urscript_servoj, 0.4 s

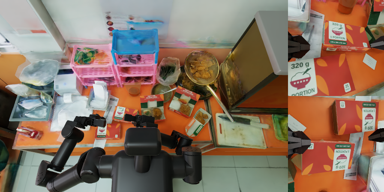R joints -23 -12 67 -122 65 83 86, 316 68 87, 20 43 -88, 98 -13 16, 0. L joints 34 54 16 -127 -18 5 -62, 332 296 86, 32 -42 -85, -91 11 -40, 0. Camera -33 -9 1300, 42 0 -91, 1 -100 0
servoj([-0.4024, -0.2101, 1.1703, -2.1328, 1.1327, 1.4457, 1.5064]) # right
rq_move(255) # right
servoj([0.5862, 0.9441, 0.2749, -2.2252, -0.3108, 0.0871, -1.0858]) # left
rq_move(255) # left

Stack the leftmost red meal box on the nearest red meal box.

servoj([-0.3836, -0.2177, 1.1373, -2.1203, 1.2057, 1.4206, 1.5512]) # right
servoj([0.5357, 0.9533, 0.1965, -2.2553, -0.3851, 0.1278, -1.0422]) # left
